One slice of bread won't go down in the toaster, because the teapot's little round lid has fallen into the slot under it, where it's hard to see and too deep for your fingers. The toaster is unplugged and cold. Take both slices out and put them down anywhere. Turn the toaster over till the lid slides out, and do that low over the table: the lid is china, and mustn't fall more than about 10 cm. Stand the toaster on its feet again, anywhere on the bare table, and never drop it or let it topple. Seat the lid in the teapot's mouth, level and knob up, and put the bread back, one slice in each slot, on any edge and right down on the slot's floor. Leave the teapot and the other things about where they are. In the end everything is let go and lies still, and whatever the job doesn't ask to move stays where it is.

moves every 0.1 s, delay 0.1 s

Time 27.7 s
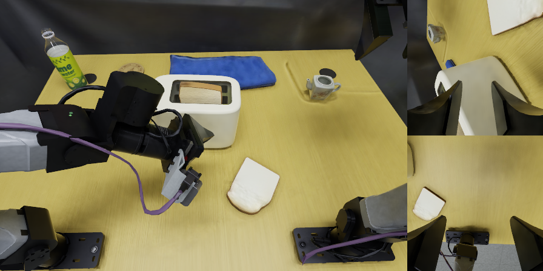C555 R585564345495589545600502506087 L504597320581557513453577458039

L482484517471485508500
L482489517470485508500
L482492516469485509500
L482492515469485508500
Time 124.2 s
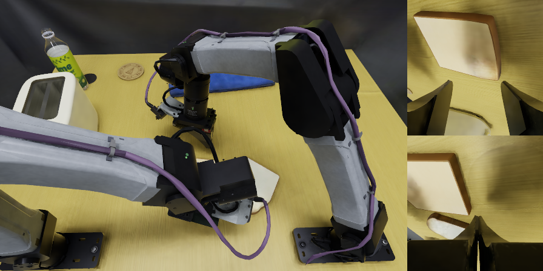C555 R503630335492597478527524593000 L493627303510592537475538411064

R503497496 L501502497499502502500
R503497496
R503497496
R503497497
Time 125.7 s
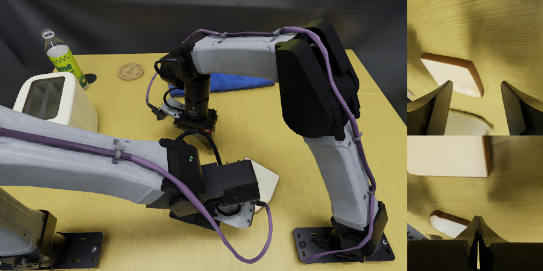C555 R504630334494597476528525593000 L494627302510593536472537411064

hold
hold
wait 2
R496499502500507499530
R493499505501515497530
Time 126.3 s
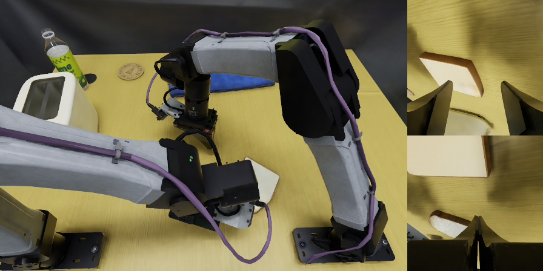C555 R504629334493597476529525592004 L494627302510593536472537411064

R489499507501521496521
R490504506500524494500
R492509505499526492500
R493510504498527491500
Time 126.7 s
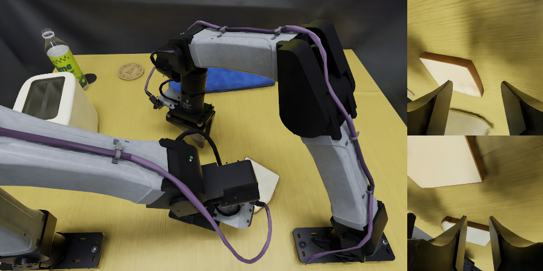C555 R500626336490597480545523586029 L494627302510593536472537411064

R494509506499527490500 L491498505
R494508508500528490500 L483497510500499500500
R495508508501528490500 L474496514
R496509509501528490500 L467496517
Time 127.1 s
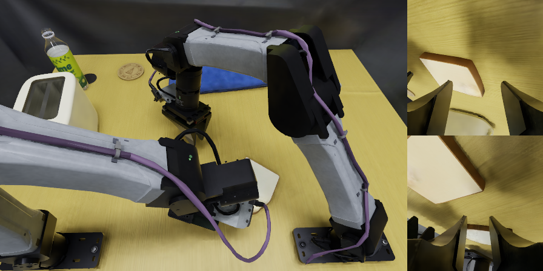C555 R495626337489598481569521569029 L492627304508593535472536411064

R497510510501528489500 L467496517
R497511512501528489500 L470499516
R498511512501527488500 L472502515
R500511511501525489500 L476504514
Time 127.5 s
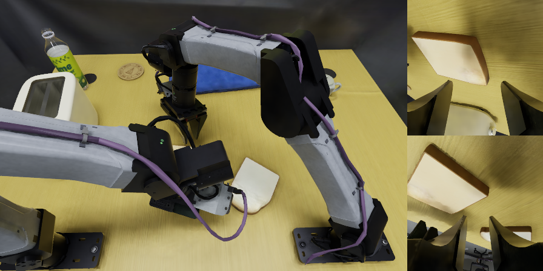C555 R491626339490598483586517548029 L481627309505594535472535411064

R502511510501521490500 L483503512501500497500
R502511510501522489500 L493501508502501496500
R500511512502524489500 L498500505502500496500
R502512510502518490500 L500500503502500496500
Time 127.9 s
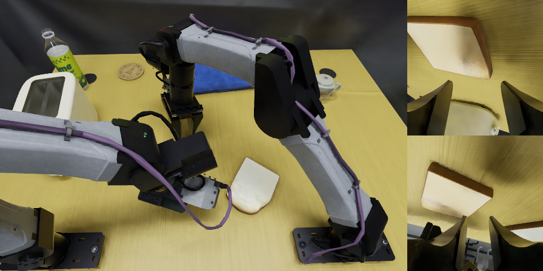C555 R488625340491598485594514532029 L477628311505594535471535411064

R504513509502518490500 L499500503501499496500
R504512509502517490500 L499499503501499496500
R502512511502517491500 L499500503501499496500
R501513511502518491500 L499500503501499496500
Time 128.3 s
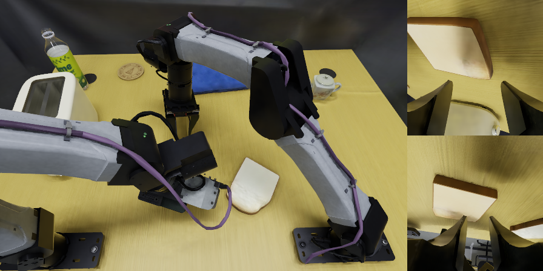C555 R486625341492599486598510515029 L477628311505594535471535411064

R502513510501519490500 L499499503502499496500
R502513509501518490500 L499499503502499496500
R505513508501513491500 L499499503502499496500
R508513505501508491500 L499499503502499496500
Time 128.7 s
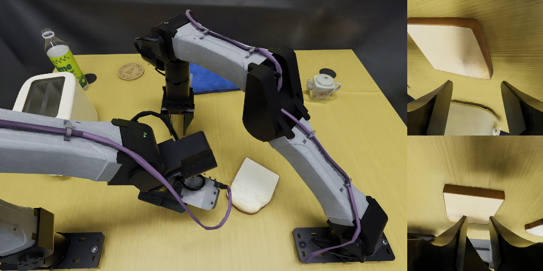C555 R484625343493599488600507499029 L477628311505594535470534411064

R510513505501504492500 L499499503502499496500
R509513506502502493500 L499499503502499496500
R508514505502501494500 L499499503501499496500
R508514506502501494500 L500500502501499497500
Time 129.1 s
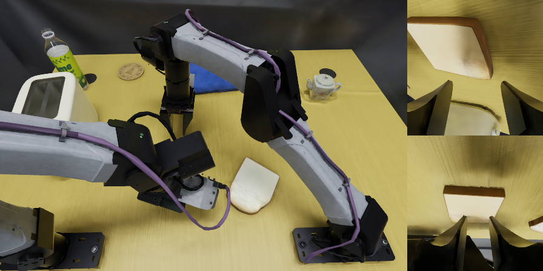C555 R484625343495599487600504494029 L477627311507593535471536411064

R508514506502501494500
R508514506502500494500
R508514505502500494500
R508514506502500494500
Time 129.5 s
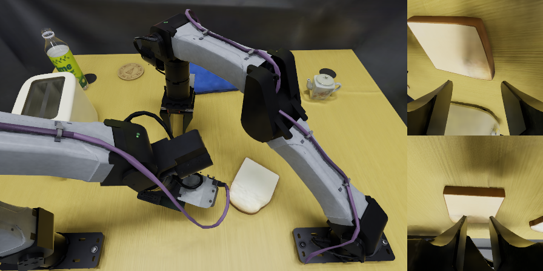C555 R484625343495599487600504493029 L477627312508593536472537411064

R508514506502500494500
R508514506502500495500
R507514506502500495500
R507514506502500495500
R507514506502500495500
R507514506502500495500
R507514506502500495500
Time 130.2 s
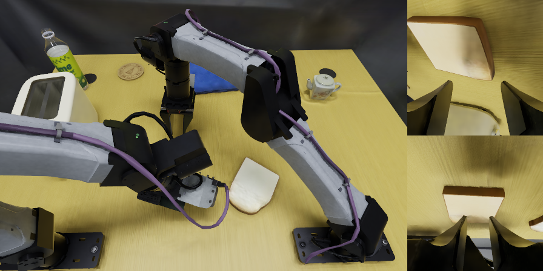C555 R484625343495599487600504493029 L477627312509593536472537411064

R507514505501500495500
R505513504501500496500
R504509503
R503505503
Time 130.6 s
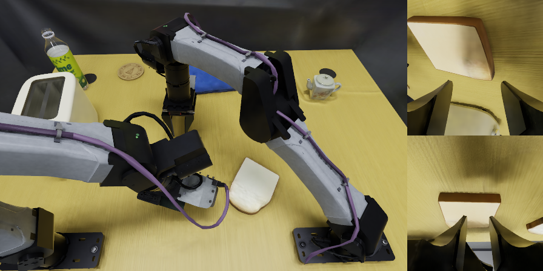C555 R486628344499599488600500493029 L477627312509593536472537411064

R502503502
R501502503
R500501503
R499501503
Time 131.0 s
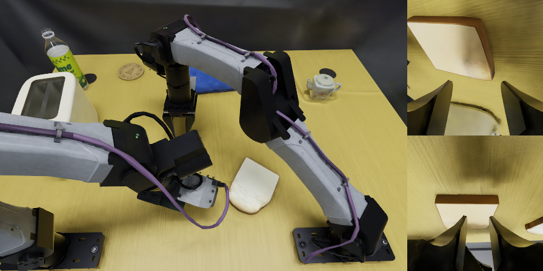C555 R486628344500599488600499493029 L477627312509593536472537411064

R499501503
R494511501502500502500 L500511503499499501500
R488521498503499503500 L500522506499498502500
R486526498504499503500 L500528508
R482520502507500506500 L500530509499499502500
R481512504508499507500 L503523510
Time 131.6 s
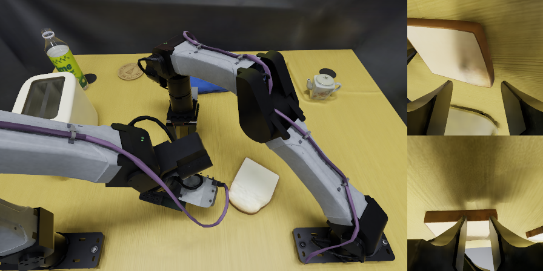C555 R488638342504599485600495492030 L476632313507593536474536411064

R482508503507499507500 L506517511
R483503504507499506500 L510510514
R483502503506499505500 L511505516500501500500
R484502503506498505500 L511503518
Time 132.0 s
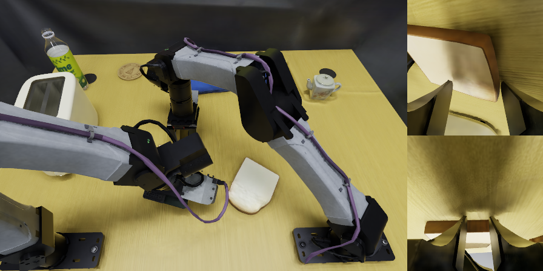C555 R488640342502599486600496492029 L477636316507593536475537410064

R484502503506498505500 L513501520
R484502503506498505500 L513501521
R484502503506498505500 L514501522
R484502503505498505500 L514499521508502497500
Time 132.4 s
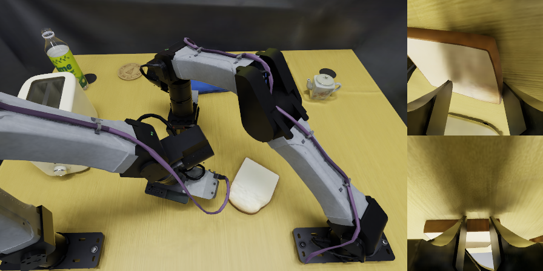C555 R487640342502599486600496492029 L477637318506594533475534409065

R484502502505498505500 L514497520515501495500
R484502501505498505500 L513495520522501493500
R484502501505498505500 L513494522527501492500
R484502501505498505500 L513493523529499491500
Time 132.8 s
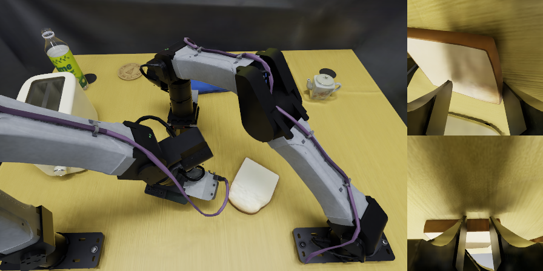C555 R487640343502599487600497492029 L477636318509592538473539412065

R484502501505498505500 L513493524529498490500
R484502500504498505500 L512493522530497489500
R500500500500500500500 L500500500500500500500
R500500500 L500500500500500500500
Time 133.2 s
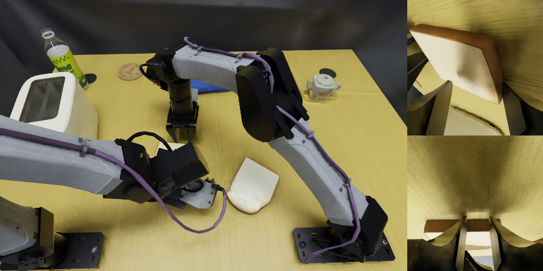C555 R487640344502599490600497492029 L478635318513584552471554421065

L500500499495499501500
R498500498 L501500499497500501500
R498500498
R498500498
R497499494496500502500 L501501500494498501500
R495498490493499504500 L501502501490496502500
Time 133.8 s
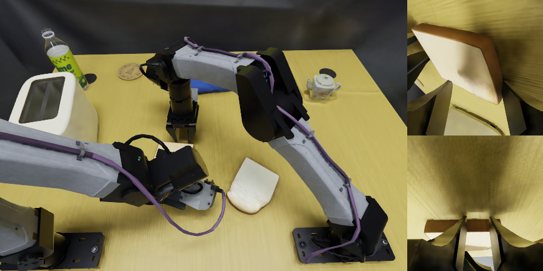C555 R487640344502599490600497492029 L478635318514584552471553421065

R494497486491499505500 L502503501489495502500
R493496483488499507500 L502505501488496503500
R493494479486499508500 L502506501488497504500
R493494478485499507500 L502505502489498504500
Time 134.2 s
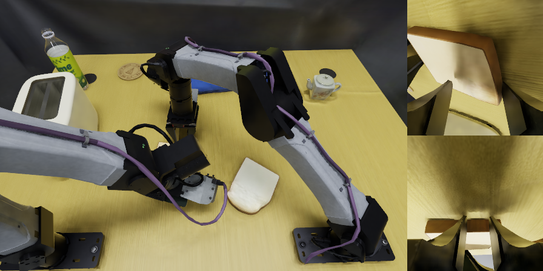C555 R487640344500599487600499491029 L477636318511590542474543414065

R493494476485498507500 L503504502490499504500
R493494473484497507500 L503504502491500504500
R492493473485497507500 L503504502491500504500
R492492471485497506500 L503503503494501503500
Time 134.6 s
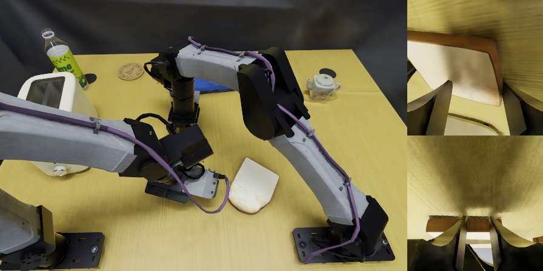C555 R486639342496598481599502489029 L477637318507594532475533409065

R492492469485497505500 L503502504497501502500
R492492468485497505500 L504501505
R492491466484497505500 L505501506
R491491463484497505500 L505501507
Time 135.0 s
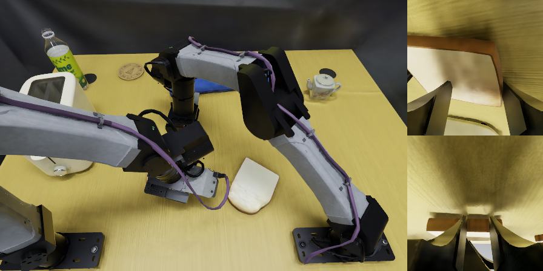C555 R485639341493597478599504489029 L476637317505596527475528407065

R492491465484497504500 L506500508
R493491466485497504500 L507500509
R492490468486497504500 L507500510
R492491468486497504500 L507500510503501500500
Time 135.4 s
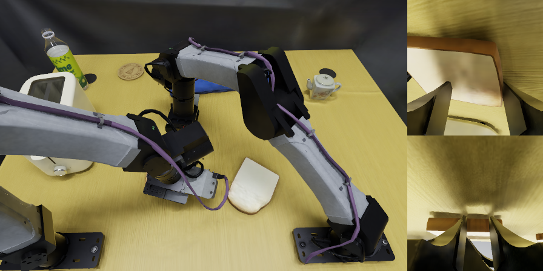C555 R485639340493597476599504489029 L476637316505596526474527407065

R493491468487496504500 L508500510503501499500
R493491468487496504500 L508498510509501498500
R492491468487497504500 L507496509514501496500
R492490468487497504500 L507495509520501495500
R492490468488496504500 L506493510524500493500
